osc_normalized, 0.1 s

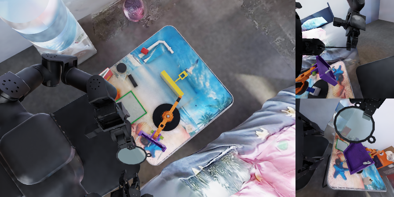R 127 -247 149, 50 71 -49, 37 -69 -62, 59. L 224 -156 290, -9 -74 -66, 43 57 -70, 3. Camera 313 -153 1497, 7 9 -99, 78 -62 0

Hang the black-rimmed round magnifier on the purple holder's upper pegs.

[0.000, 0.000, 0.000, 0.000, 0.000, 0.000, -0.15, 0.005, -0.018, -0.033, 0.011, -0.105, -0.038, 1.00]
